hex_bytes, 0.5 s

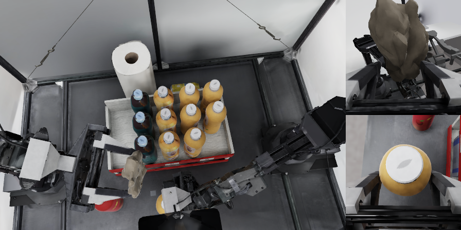R -25 829 20, -61 78 -13, -20 1 98, 67. L -74 478 63, 99 3 -15, -15 10 -98, 58. Camera 1062, -2 94 34, 100 2 0

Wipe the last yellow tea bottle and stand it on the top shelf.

79E7951046BC805952A157F38068767FD808806C24
